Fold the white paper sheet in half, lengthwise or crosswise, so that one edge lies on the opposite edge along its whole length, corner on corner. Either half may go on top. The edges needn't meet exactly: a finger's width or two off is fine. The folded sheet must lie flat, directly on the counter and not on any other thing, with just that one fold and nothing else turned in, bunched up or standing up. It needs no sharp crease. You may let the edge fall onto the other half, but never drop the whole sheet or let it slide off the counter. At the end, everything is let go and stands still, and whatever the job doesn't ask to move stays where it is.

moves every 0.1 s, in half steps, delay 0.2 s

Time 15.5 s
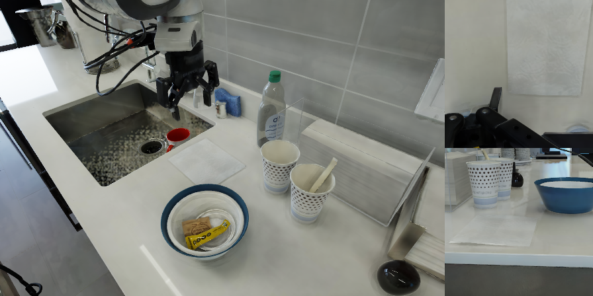C539 R478587385500600500575500566088e400478304

R502500504
R502500504
hold
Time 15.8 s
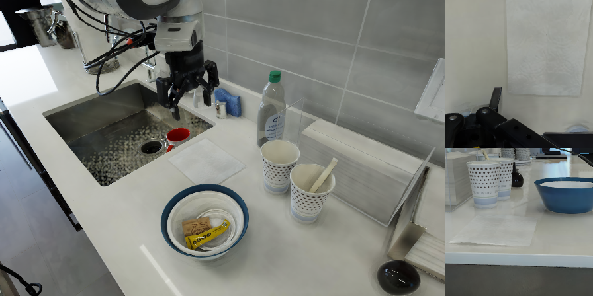C539 R478587385500600500575500566088e400478304

done
